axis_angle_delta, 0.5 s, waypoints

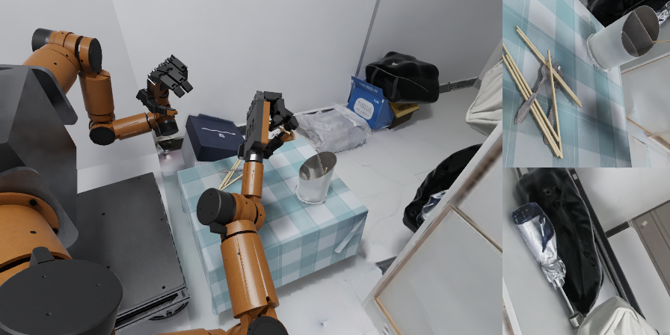R 604 -120 319, 92 -13 -38, -40 -33 -86, 10, tips -96 -83 139, -81 -93 139, -54 -104 135, -37 -90 43, -19 -109 35. L 340 167 306, 29 -82 -50, 59 -26 77, 84, tips -95 67 155, -127 154 152, -103 174 151, -37 90 43, -19 109 35. Camera 223 -673 794, 30 65 -70, 91 -42 0

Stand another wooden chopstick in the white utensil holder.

right position: 2.7 -4.0 2.6; rotation: -0.80 -0.60 0.04 29.2; gripper: 0.9; thumb: 0.0 0.0 0.1; index: 0.0 0.0 0.0; middle: 0.0 -0.1 0.0; ring: 0.0 0.0 0.1; little: 0.0 0.0 0.0
left position: 0.0 0.0 0.0; rotation: -0.04 -1.00 0.00 0.1; gripper: 8.4; thumb: 0.1 0.0 0.0; index: 0.0 0.0 0.0; middle: -0.1 0.1 0.0; ring: 0.0 0.0 0.0
